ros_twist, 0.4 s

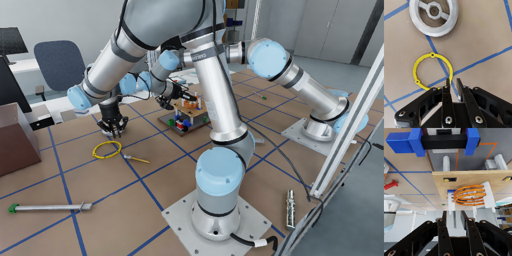R 509 50 165, 2 -86 -50, 100 3 0, 34. L 557 466 78, 0 0 -100, -43 -90 0, 19. Camera -235 641 579, 66 -52 -54, -63 -78 -1

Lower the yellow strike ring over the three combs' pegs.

right_twist: {linear: {x: 0.001, y: 0.000, z: -0.001}, angular: {x: 0.00, y: 0.00, z: 0.00}}
right_gripper: {position: 0.034}
left_twist: {linear: {x: 0.000, y: 0.000, z: 0.000}, angular: {x: 0.00, y: 0.00, z: 0.00}}
left_gripper: {position: 0.020}
